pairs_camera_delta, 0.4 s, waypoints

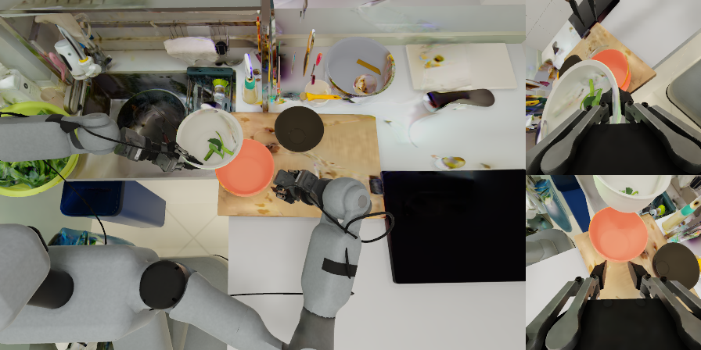R 41 22 933, -44 -11 89, 43 -89 11, 41. L -199 -30 961, 70 23 67, -45 88 17, 10. Camera 1109, 0 -28 -96

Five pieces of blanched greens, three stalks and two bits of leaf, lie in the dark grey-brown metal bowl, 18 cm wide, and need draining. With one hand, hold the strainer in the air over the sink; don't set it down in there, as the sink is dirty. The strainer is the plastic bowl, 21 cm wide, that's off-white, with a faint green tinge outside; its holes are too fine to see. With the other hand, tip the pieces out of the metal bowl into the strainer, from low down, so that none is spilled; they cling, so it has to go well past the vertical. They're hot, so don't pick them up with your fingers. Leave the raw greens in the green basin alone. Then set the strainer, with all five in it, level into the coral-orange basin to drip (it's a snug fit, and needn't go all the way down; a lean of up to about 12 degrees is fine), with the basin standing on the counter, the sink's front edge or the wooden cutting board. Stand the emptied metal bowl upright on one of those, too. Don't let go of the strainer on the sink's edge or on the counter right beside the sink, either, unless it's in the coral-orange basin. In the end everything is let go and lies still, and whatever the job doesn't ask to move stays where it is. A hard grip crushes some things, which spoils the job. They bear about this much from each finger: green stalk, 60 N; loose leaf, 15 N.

R: position x=+42 y=-11 z=-11 rotation rx=+0.0 ry=+2.0 rz=+7.2 grip=+1 | L: position x=+47 y=+29 z=-7 rotation rx=-0.1 ry=+1.8 rz=+6.6 grip=-10
